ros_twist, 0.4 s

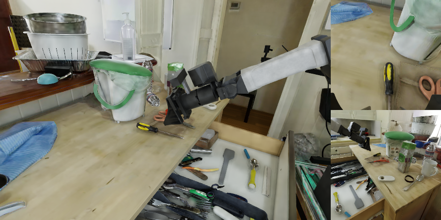R 607 -44 78, 86 -9 -50, -5 -99 9, 45. Camera 473 536 412, 22 -87 -44, -96 -27 4

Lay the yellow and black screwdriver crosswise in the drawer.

twist: {linear: {x: -0.001, y: -0.001, z: 0.000}, angular: {x: -0.01, y: -0.01, z: 0.02}}
gripper: {position: 0.045}
